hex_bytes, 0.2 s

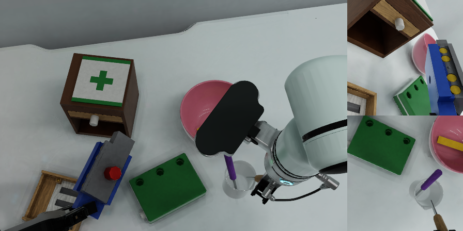R 148 624 190, 6 99 15, 60 -16 79, 12. L -146 687 159, 76 45 47, 60 -77 -23, 19. Camera 806, 0 90 43, 100 0 0

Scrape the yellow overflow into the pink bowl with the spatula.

7FA8007FF805800801FFF800800800800800800FFF
